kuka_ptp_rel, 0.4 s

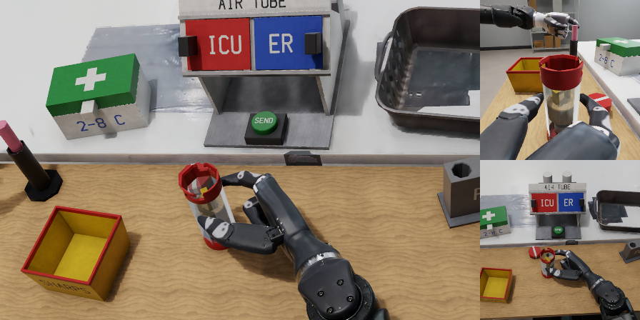R joints -18 7 9 10 -13 11 22, 437 72 53, 5 99 -9, 100 -5 -2, 41, tips 8 88 167, 8 148 177, -5 102 119, -25 104 120, -43 106 119. L joints -20 48 -5 28 -23 -6 -27, 489 383 105, 37 -89 -26, 92 39 0, 42, tips -17 83 166, -18 147 177, -2 100 118, 18 103 120, 36 106 119. Camera 18 -210 693, 58 31 -76, 22 -95 -22

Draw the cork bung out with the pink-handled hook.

R: GRIP(0.0)
L: PTP_REL {A1 -0.50, A2 -1.15, A3 -0.56, A4 -1.09, A5 0.90, A6 1.22, A7 1.38}
L: GRIP(39.6)
